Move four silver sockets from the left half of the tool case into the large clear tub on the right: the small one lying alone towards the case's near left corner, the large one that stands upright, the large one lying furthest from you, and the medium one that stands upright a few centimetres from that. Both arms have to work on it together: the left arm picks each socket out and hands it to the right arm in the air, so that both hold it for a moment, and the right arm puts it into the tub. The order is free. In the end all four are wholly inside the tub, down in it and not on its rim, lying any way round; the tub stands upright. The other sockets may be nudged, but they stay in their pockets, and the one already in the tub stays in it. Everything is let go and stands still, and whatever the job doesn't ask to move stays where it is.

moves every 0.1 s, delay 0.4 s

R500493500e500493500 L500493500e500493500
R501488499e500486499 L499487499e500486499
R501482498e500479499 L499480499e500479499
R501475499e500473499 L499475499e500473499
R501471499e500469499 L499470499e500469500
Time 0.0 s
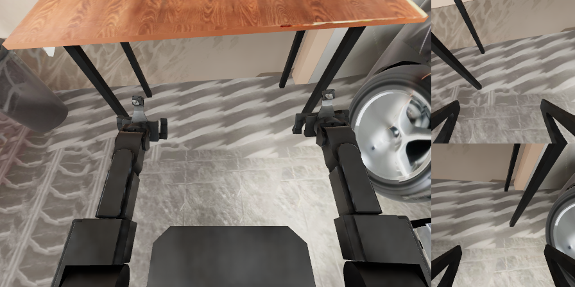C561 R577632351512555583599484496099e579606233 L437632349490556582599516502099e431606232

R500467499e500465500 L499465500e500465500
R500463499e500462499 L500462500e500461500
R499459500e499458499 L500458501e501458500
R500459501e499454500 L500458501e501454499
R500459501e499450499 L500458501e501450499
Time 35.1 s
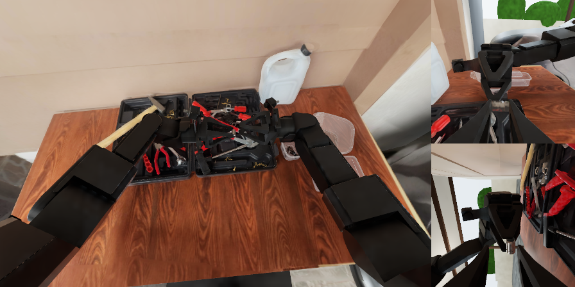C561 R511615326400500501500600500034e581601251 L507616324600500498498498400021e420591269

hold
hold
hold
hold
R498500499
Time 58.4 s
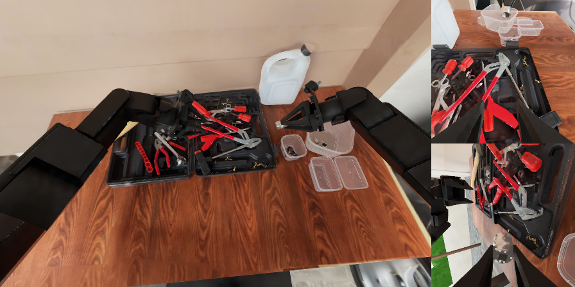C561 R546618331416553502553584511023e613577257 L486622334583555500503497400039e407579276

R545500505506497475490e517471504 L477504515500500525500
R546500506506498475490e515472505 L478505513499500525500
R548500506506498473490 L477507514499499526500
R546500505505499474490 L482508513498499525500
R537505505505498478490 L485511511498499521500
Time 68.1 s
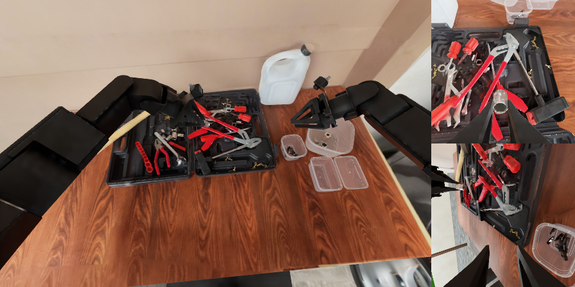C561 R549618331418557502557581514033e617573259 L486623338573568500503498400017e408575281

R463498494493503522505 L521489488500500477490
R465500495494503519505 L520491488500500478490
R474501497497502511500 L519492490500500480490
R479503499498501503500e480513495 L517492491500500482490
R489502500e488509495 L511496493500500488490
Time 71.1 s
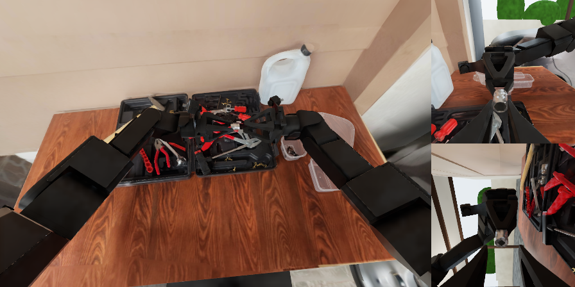C561 R515614327400500501500600500037e592594257 L507613326600500498498501400017e417587274

R488500497
R490500498
R489499497
R488500497
R488500497e491504499
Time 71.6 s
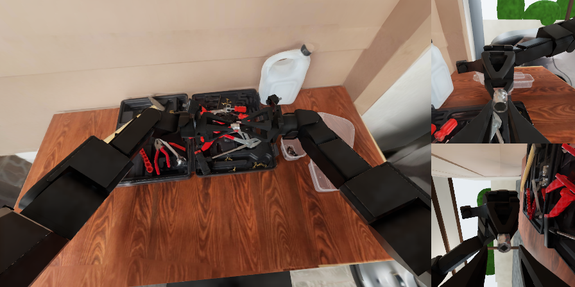C561 R513613327400500502500600500037e591594257 L507613326600500498498501400017e417587274

R490500496e492504499
R493498498
R498500498
R498501498
R498501498
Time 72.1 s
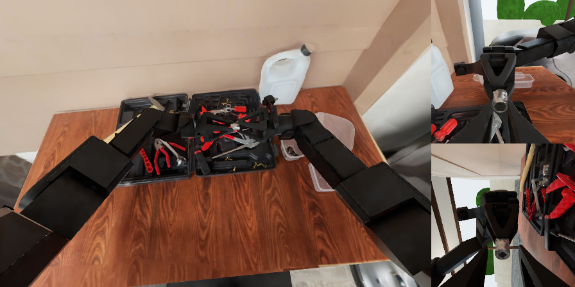C561 R510613327400501502501600500037e589595257 L507613326600500498498501400017e417587274

R498501498
R498501498
hold
hold
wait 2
R500500500500500500471
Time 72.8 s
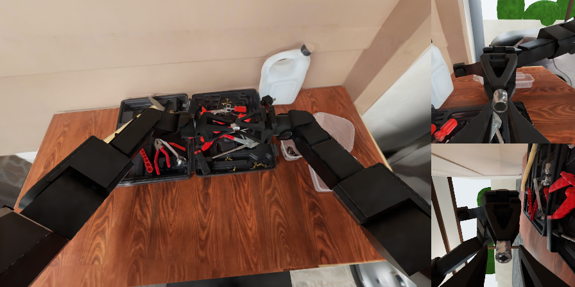C561 R508613327400500501500600500037e588595257 L507613326600500498498501400017e417587274

R500500500500500500471
R500500500500500500483
R500500500500500500491
R500499500500500500491
R500499500500500500491
hold
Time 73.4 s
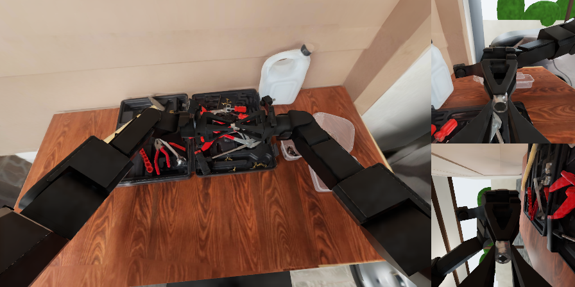C561 R508613327400500501500600500018e588596257 L507613326600500498498501400017e417587274

hold
hold
hold
L500499500500500500514
L500499500500500500513
L500499500500500500510
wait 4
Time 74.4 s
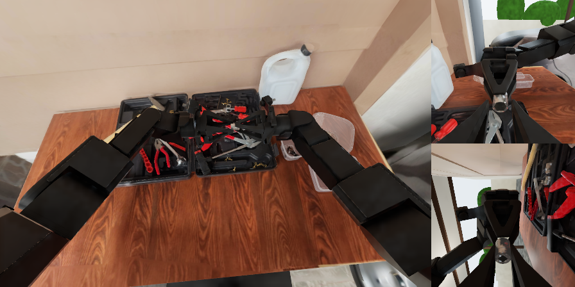C561 R508613327400500501500600500018e588596257 L507613326600500498498501400028e417587273

hold
R506500500 L493500500
R512500500 L485500500
R527501502500501498490 L473504503497496504500
R539501503501501495490 L464507506493493509500
R549504505503502487490 L468508508489488511500
R547503505504501481490 L476511508486485514500
R541499504506499479490 L482511505486484515500
R538496505507498479490 L482508504487485515500
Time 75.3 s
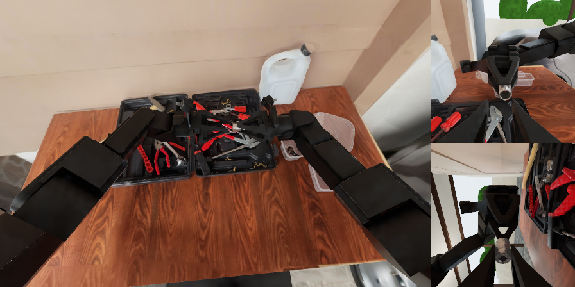C561 R512613326400500499500600500018e590595256 L501613328600502501501497400028e414586272

R537495506508498479490 L481506505487485515500
R537493507508498479490 L482505506487486514500
R538495506507497479490e530468507 L485503505487486513500
R537495506507497479490e528468507 L485504506487485514500
R539496506507498478490 L485503506487485514500
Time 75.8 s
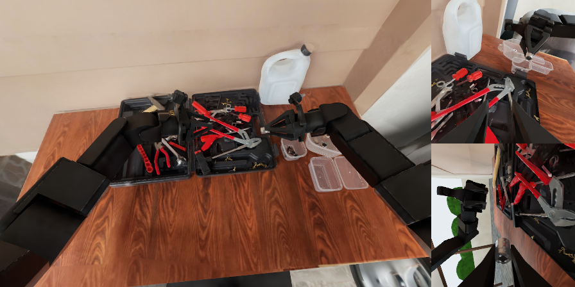C561 R532618326405532501532595504018e605586254 L490618334591532525533476409028e408589260

R537496505506498479490 L486503506487486513500
R537496505506498479490 L487502507487486513500
R537494507507498479490 L490502508487485513500
R539495506506498479490 L492500511488485512500
R538495505506497479490 L492497514488486513500
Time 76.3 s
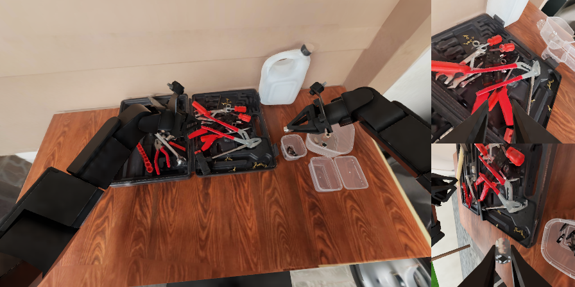C561 R550620328423563503563577512018e617575255 L479623339568564536566469432028e406590256

R538495505506498479490 L491497517488486514500
R538495506506498479490 L492499516488486514500
R538495506506498479490 L491505513486486514500
R538495505505498479490 L489509512485486514500
R537496504505498479490 L487509513485485515500e511479540
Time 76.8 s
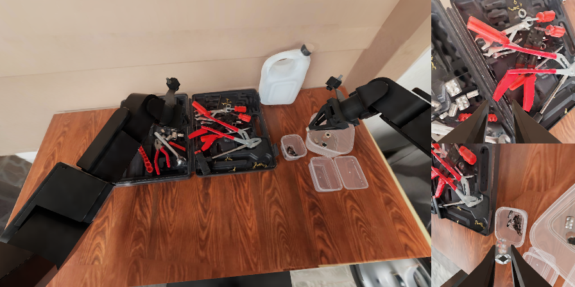C561 R568622329450586508586548518018e624566256 L469627342536588531590475465028e411591260

R536496505506498479490 L488509512485485516500e511473543
R527502504504498486490e506485504 L486511512487488516500
R519507503502499492490 L485514512489489513500
R515512503501501495490 L489520506492494508500
R513514503501501497490 L490521505498499506500
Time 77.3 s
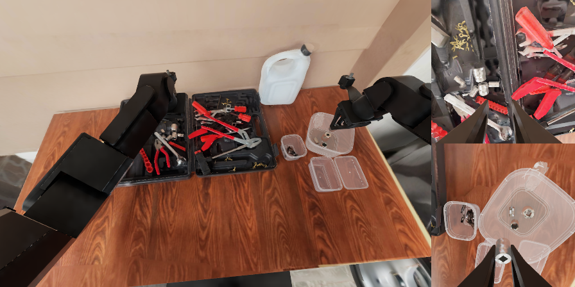C561 R585624331485598514597512523018e628559256 L463630347507599512600494497028e419586274

R508512501 L496518501e501492508
R506510500 L499512499e499489509
R503507499 L492504503500501505500
R501505498 L489496508501499503500
R501504498 L490497506
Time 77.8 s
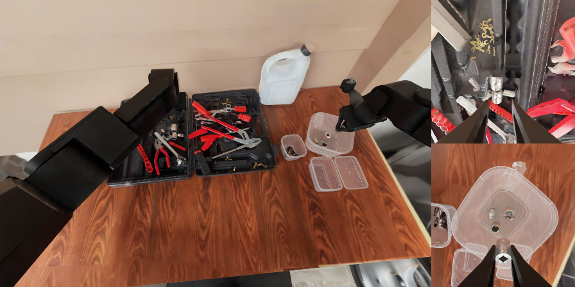C561 R591628332494598518597501525018e628557257 L459637350494600500599506509028e421578286

R501504498 L492499504
R501503498 L492499503
R501503499 L492499503
L494498503
L497499502
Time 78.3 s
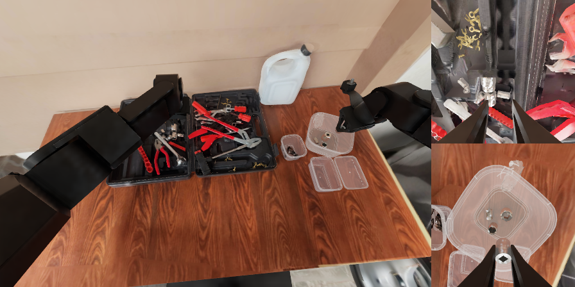C561 R592629332495598518597501524018e628558257 L460639349493600499599507508028e422577288

hold
hold
hold
hold
R500509500 L499501501
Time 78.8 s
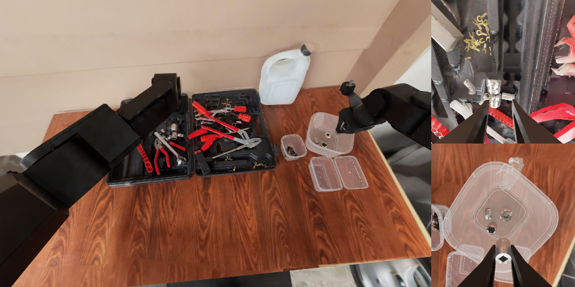C561 R592630332495598517597501524018e628558257 L458639350492600500599508508028e421576288

R500519501 L499503501
R500524498 L499504500
R501523497 L500505500e498493505
R503512499 L501503499e497491506
R502509499 L494501501
R501510500 L494502502
R500508499 L498503500
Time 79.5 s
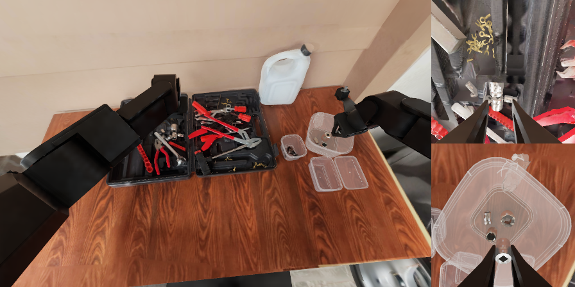C561 R591637332495598518597501525018e626560258 L458641350492600499599508509028e421576288

R500508498 L500503499
R501506500 L501504499e499493505
R501507499 L502506498e499492506
R500508499 L495503501
R501507499 L495503501
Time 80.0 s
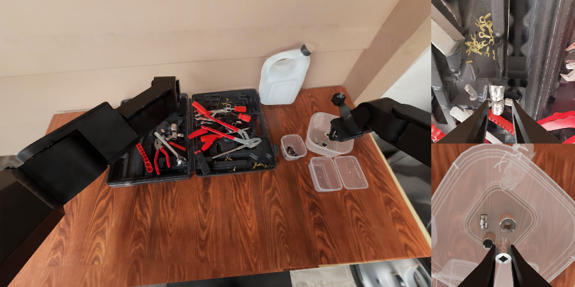C561 R592642332495598517597500525018e624563259 L457642351491600500599509509028e421574290

R500506499 L497505500
R501505499 L499506499
R500505499 L501506498
R500503499 L503505498e501496503
L503503497e500496503
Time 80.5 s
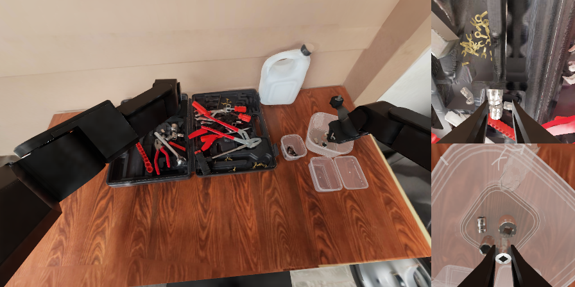C561 R592645332495598518597500524018e623564259 L457644351491600500599509508028e421572291

hold
hold
hold
hold
hold
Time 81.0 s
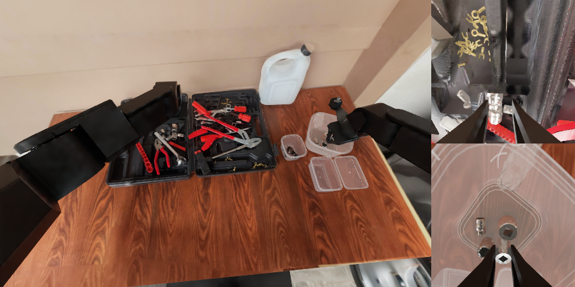C561 R592647332495598517597500524018e623564260 L457646350492600499599508508028e421571292

L500500500
L498502500
L497503500
L496505499
L496506498
L497507497
L499508497
L501508498e503497503
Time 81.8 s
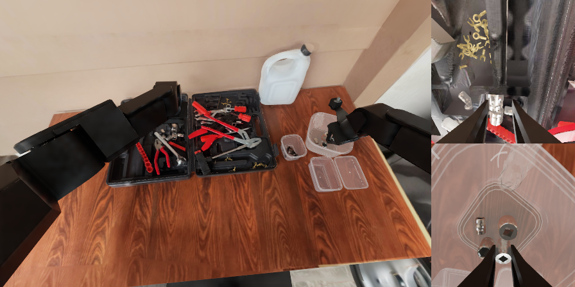C561 R592647332495598517597500524018e623565260 L457646351491600500599509508028e421571292

L501506498e502497503
L497504498
L499499502
L499499502
L500499502
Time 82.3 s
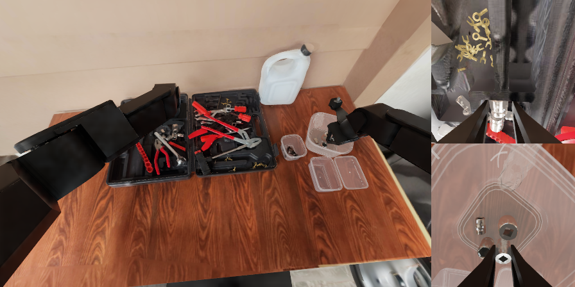C561 R592647332495598517597500524018e623565260 L456649350493600500599507509028e421571292

L500499502
hold
L499499502
hold
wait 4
R500499500500500499514 L500500500500500500483
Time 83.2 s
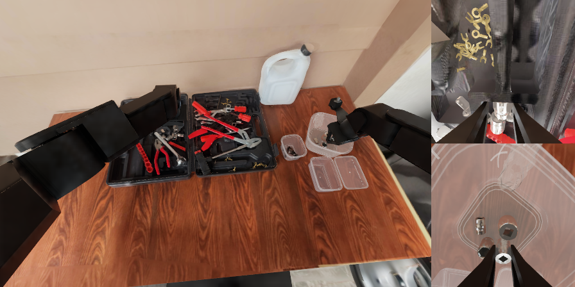C561 R592647332495598517597500524018e623565260 L456650350492600499599508508028e422571293

R500499500500500499511 L500499500500500500483
R499499500500500500508 L501500499500500500490
L502500499500500499491
L501500499500500499491
hold
L502499499
L502499499
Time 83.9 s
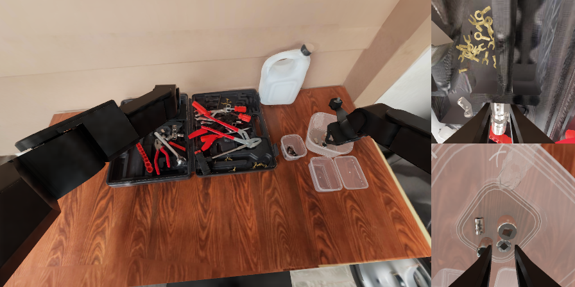C561 R592647332496598517597500524027e623565260 L455650351491600500599509509021e422571293

L502500499
L502500499
L502500499
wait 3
R500496501 L501497500
R500492501 L501494500
R499481502 L501488500
R499471503 L498484499
R502464504 L496473501
R509460506 L496463505
R506458509504501500500 L504462505506505498490
R500457510504500500500 L511466501509509494490e477484498
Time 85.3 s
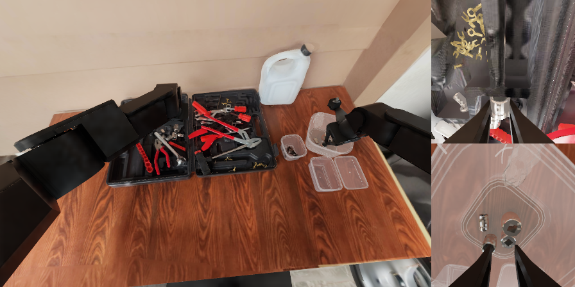C561 R590645330496599515597501525027e623564259 L457648350493600499599507508021e421570293

R487463507501500509500 L517478493512514489490e473493487
R478469506500501517500 L516484493515517489490
R476476507500502519500 L519490488513516486490
R471482504498502521500 L521497481511516485490
R468486502497502522506 L518496483512515486490
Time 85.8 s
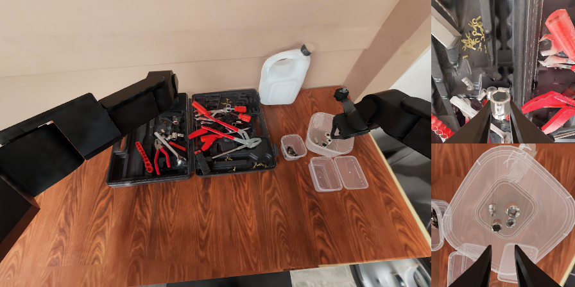C561 R588633329493599513597504524027e627560258 L461634350500600508600500502021e413566291

R464492499496502522506 L516493486512514486490
R465495498495502522506 L517493486513515486490
R467494500495502522500 L516495486513515487490
R468494501495503522500 L515497485512514487490
R468494501495503522500 L514497487511514487490
